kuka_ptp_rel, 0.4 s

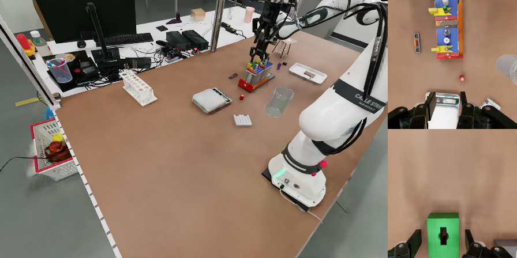R joints 38 58 -8 -67 10 125 116, 639 -105 22, 0 0 -100, -100 -5 0, 66. L joints -16 1 -17 -113 1 115 55, 477 234 310, 1 0 -100, -100 -6 -1, 40. Camera 4 1103 672, 47 -47 -75, -64 -76 8

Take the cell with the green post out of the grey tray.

R: PTP_REL {A1 -0.13, A2 -6.63, A3 -0.31, A4 -5.61, A5 -0.49, A6 -1.08, A7 -2.99}
R: GRIP(66.5)
L: PTP_REL {A1 -3.28, A2 6.90, A3 -1.04, A4 4.24, A5 2.53, A6 2.09, A7 -5.33}
L: GRIP(89.0)
